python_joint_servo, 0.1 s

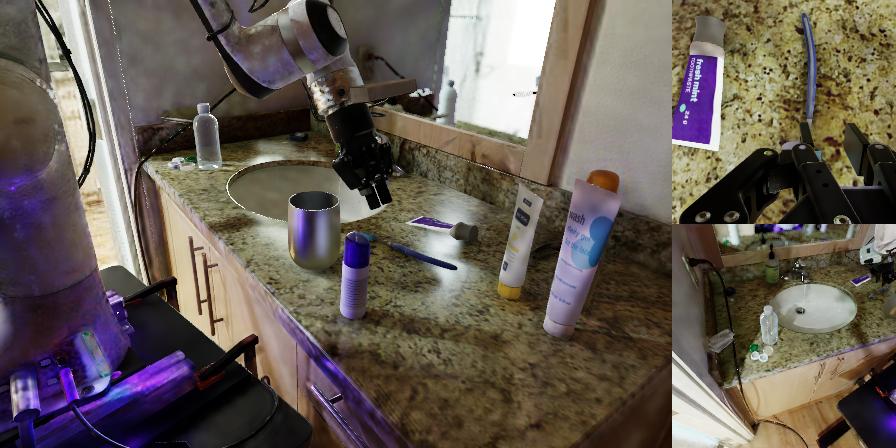R joints -15 1 8 -141 -47 137 -64, 468 -146 84, 1 -50 -86, -100 -4 1, 31. Camera -98 -572 379, 66 61 -44, 69 -73 1
arm.servo_j([-0.259, 0.026, 0.135, -2.459, -0.822, 2.387, -1.121])
arm.gripper.move(0.031)

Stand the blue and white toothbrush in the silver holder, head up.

arm.servo_j([-0.256, 0.056, 0.143, -2.434, -0.825, 2.386, -1.092])
arm.gripper.move(0.030)
